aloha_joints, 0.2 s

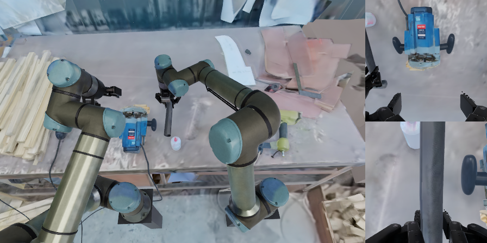R joints 119 -66 84 -108 -90 33, 495 128 165, -1 0 -100, 5 100 0, 35. L joints 73 -127 112 -103 -83 -14, 366 366 422, 47 -1 -88, 1 100 0, 88. Camera -188 49 1080, 53 1 -85, -3 -100 -3
[1.272, -2.223, 1.959, -1.793, -1.450, -0.240, 1.00, 2.084, -1.145, 1.462, -1.885, -1.579, 0.582, 0.39]

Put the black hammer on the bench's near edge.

[1.272, -2.223, 1.959, -1.793, -1.450, -0.240, 1.00, 2.075, -1.176, 1.469, -1.867, -1.578, 0.574, 0.00]
